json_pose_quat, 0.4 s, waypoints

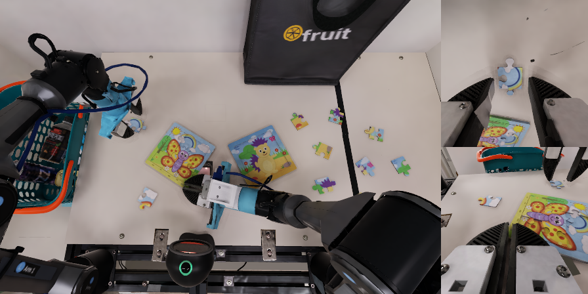R 194 63 21, 20 90 -38, 98 -21 1, 4. L 380 235 26, 1 2 -100, 97 -25 1, 51. Camera 143 -26 585, 28 1 -96, 1 -100 -1
{"right": {"position": [0.194, 0.063, 0.021], "rotation": [0.344, -0.645, -0.525, -0.435], "gripper": 0.004}, "left": {"position": [0.380, 0.235, 0.026], "rotation": [0.004, -0.792, -0.611, -0.012], "gripper": 0.051}}

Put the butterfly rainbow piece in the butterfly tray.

{"right": {"position": [0.187, 0.050, -0.005], "rotation": [0.324, -0.669, -0.538, -0.398]}, "left": {"position": [0.379, 0.236, 0.012], "rotation": [0.007, -0.801, -0.598, -0.013], "gripper": 0.052}}
